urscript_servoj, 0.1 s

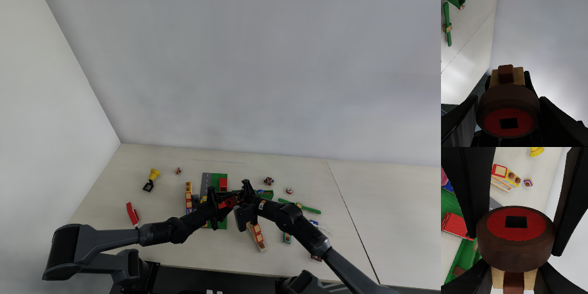R joints 40 64 -51 16 32 -97, 236 -58 294, 53 59 -61, 57 29 77, 31. L joints -65 75 -40 -38 -23 -90, 215 -30 300, 58 -79 -20, 49 14 86, 51. Camera -93 -7 906, 69 4 -72, 10 -99 3
servoj([0.6945, 1.1111, -0.8929, 0.2812, 0.5510, -1.6878]) # right
rq_move(176) # right
servoj([-1.1261, 1.3076, -0.6968, -0.6632, -0.4020, -1.5666]) # left
rq_move(125) # left

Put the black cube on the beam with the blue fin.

servoj([0.6387, 1.1187, -0.8831, 0.3115, 0.5542, -1.7461]) # right
rq_move(255) # right
servoj([-1.1290, 1.2966, -0.6883, -0.6527, -0.4005, -1.5860]) # left
rq_move(229) # left
